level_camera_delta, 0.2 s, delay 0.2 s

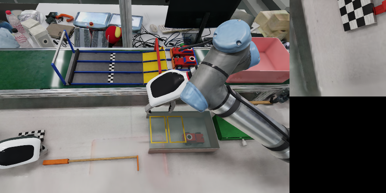R 97 597 301, 13 95 -27, -99 15 2, 72, tips -18 96 200, -15 181 200, -17 126 121, -38 126 106, -58 118 91. L -482 807 191, -21 93 31, 97 14 21, 26, tips 8 114 193, 5 156 194, 8 123 121, 30 123 107, 51 116 93. Camera 823, 4 85 52, 100 -5 0

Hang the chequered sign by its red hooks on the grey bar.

R500500500500500500510t500500500i500500500 L499501500500500501485t501506496i501493497
